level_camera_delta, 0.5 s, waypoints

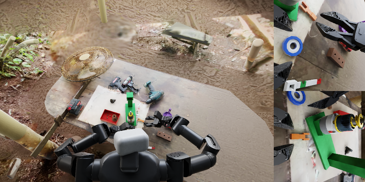R 100 1331 565, -71 64 30, 37 -1 93, 36. L 16 1338 458, 76 63 14, 18 1 -98, 74. Camera 1357, 2 83 55, 100 -2 0

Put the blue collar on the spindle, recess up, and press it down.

R500500500500500500499 L513510502500500501501
